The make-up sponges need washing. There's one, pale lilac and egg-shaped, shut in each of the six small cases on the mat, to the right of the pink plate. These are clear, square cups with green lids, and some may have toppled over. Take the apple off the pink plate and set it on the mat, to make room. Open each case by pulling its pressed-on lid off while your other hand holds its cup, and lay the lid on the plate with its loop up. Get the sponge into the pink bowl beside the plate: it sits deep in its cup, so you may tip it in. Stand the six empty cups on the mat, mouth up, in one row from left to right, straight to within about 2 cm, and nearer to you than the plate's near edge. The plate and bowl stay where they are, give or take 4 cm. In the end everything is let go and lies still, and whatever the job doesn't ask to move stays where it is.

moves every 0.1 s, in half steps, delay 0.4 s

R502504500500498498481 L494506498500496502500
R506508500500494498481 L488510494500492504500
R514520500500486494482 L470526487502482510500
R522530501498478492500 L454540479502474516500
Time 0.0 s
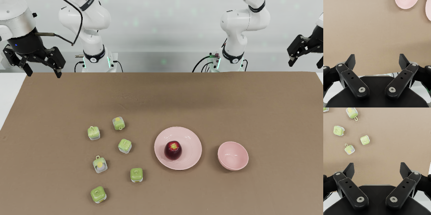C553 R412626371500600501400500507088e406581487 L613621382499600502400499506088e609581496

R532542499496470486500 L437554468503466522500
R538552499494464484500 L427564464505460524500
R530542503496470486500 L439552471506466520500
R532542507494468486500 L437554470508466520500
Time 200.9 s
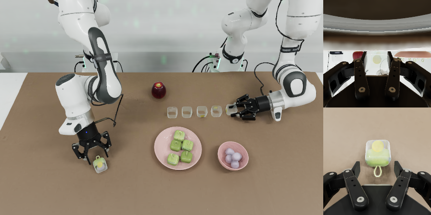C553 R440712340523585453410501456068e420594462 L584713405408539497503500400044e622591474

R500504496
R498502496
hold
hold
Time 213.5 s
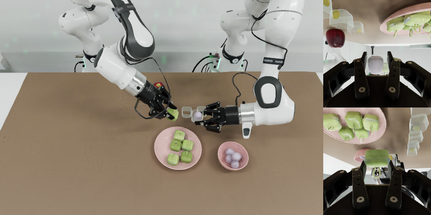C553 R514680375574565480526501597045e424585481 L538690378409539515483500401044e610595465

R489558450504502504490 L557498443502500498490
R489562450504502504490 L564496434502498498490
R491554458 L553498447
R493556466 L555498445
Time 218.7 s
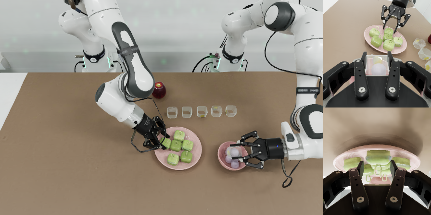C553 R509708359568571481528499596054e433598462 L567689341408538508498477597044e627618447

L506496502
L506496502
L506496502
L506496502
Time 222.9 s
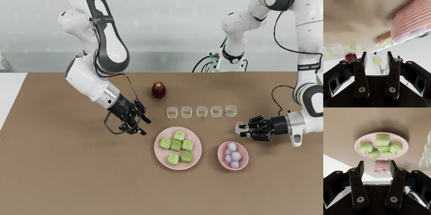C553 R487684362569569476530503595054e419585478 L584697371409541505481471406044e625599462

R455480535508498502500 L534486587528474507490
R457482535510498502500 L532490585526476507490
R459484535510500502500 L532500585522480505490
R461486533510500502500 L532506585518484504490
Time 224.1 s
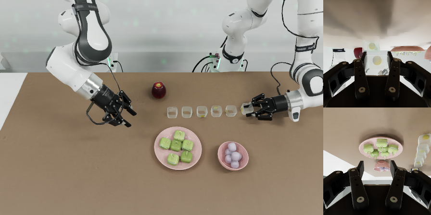C553 R475677366569569477529504596054e412581486 L599707401408539499501500400044e627591475

R481496526508500502500 L508520508
R481496526508500502500 L508520506
R479496526508500502500 L508522504
R479496526510500502500 L506522504
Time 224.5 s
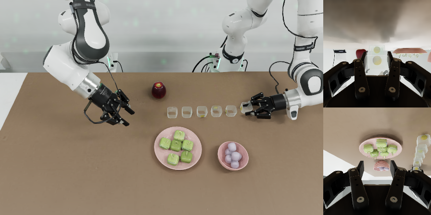C553 R473676367569569477529503596054e411581487 L599709405408539498501499400044e627591475

R481498524510500502500 L506516502
R483498524510500500500 L506510500
R487498522508500500500 L506504498
R487498522508500502500 L508502498
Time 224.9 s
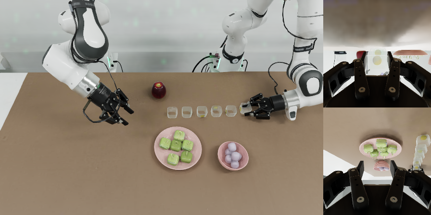C553 R472676367568569477529504596054e411581488 L599712405408540498501499400044e628592474

R489498522508500502500 L506502498
R489498522508500502500
R489498522508500502500
R489500522508500502500
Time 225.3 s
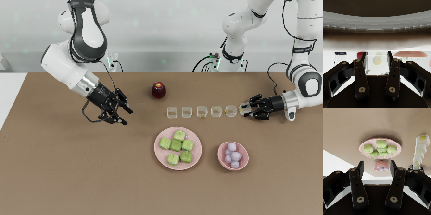C553 R471676367569569477529503596054e411581488 L600714406408540498501499400044e628593473

R490498520506500500500
R492498514 L498498498
R494498510 L496498496
R496500508 L496496496
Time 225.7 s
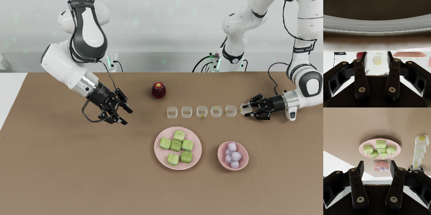C553 R471676368568570478529502596054e410581488 L601714406408540498502500400044e628593473

R498500506 L496496496
R498500506 L496496496
R498500506 L496496496
R498500506 L496496496
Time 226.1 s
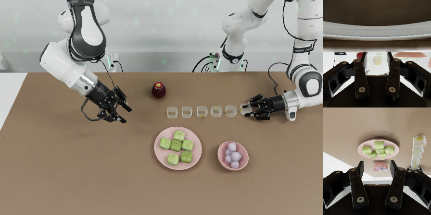C553 R470675369568570478529501596054e410580489 L601714406408540498502500400044e628593473

R498500506 L496496496
R498500506 L498496496
R498500504 L498496496
L500498496
L500498496
L500498496
L500496496
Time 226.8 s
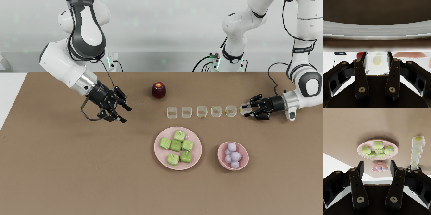C553 R470675370568570479529501596054e410580490 L600714406408540498502500400044e628593473

L500496496
L502498498
hold
L502498498500500502540
L500498498500500502540
L500498498500500502540
L502498498500500500533
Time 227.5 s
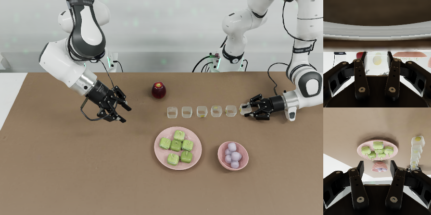C553 R470675370568570479529500596054e409580490 L600714406408540498502500400044e628593472

L502498496500500500520
L502498496500500500507
L502498496
L502498496
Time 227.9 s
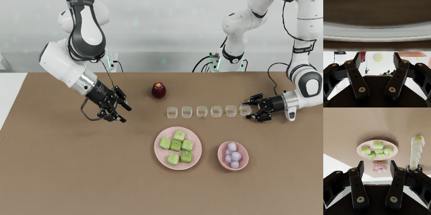C553 R470675370568570479529500596054e409580490 L600714406408539498502500400075e628593472

L502498496
hold
hold
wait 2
L502490502
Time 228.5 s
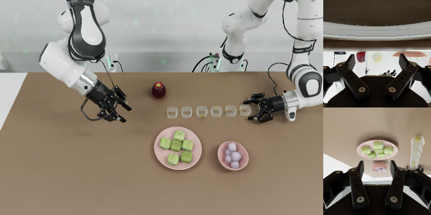C553 R470675370568570479529500596054e409580490 L600714406408539498502500400088e628593472

L502478502
L508448502
L512422502
L522384507
L528358513
L534354519502500494500
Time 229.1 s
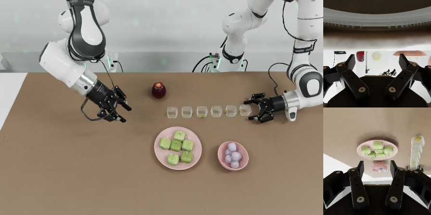C553 R470675370568570479529500596054e409580490 L600713405408539498502499400088e628593473

L537366527502500492500
L531400531502500490500
L523432531504502490500
L513464528506502492500
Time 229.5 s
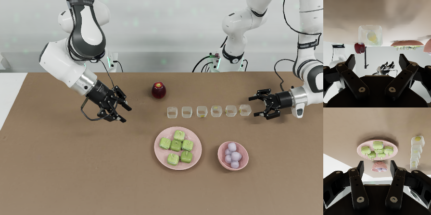C553 R470675370568570479529500596054e409580490 L602699403407535497503499400088e626590478

L507486526506502492500
L505496524506504494500
L505498524506504494500
L505498524506504492500
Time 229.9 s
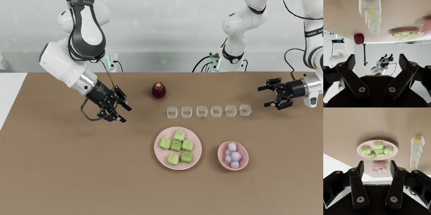C553 R470675370568570479529500596054e409580490 L606684403407536496504497400088e623585487

L507500522506502492500
L507500522506502492500
L507500522504502492500
L507500522504502492500
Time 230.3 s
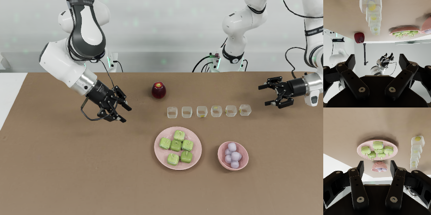C553 R470675370568570479529500596054e409580490 L606682403407536496504498400088e623585488

L507500522504502492500
L507500522504502492500
L507500522504502492500
L506498518504502494500
L502494514
L498494510
L494496508
L494498508
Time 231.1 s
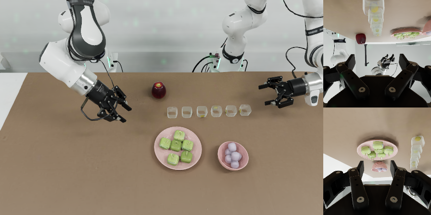C553 R470675370568570479529500596054e409580490 L607683405407537497503499400088e623585488

L494500508
L494498508
L494498506
L496498504
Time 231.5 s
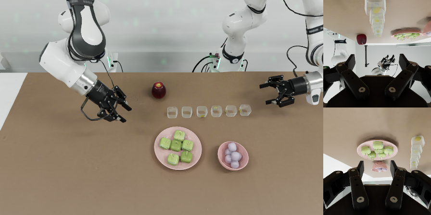C553 R470675370568570479529500596054e409580490 L608683405408539498502499400088e623584489

hold
hold
hold
hold
hold
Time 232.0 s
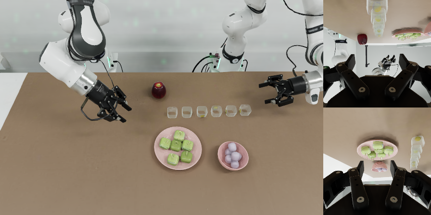C553 R470675370568570479529500596054e409580490 L607682406408539498502500400088e622584489

hold
hold
hold
hold
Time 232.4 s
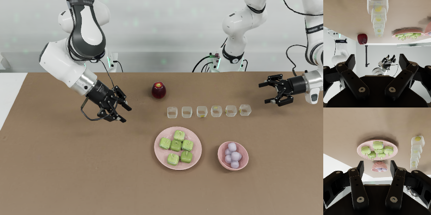C553 R470675370568570479529500596054e409580490 L607682406408539498502500400088e622584490

hold
hold
hold
hold
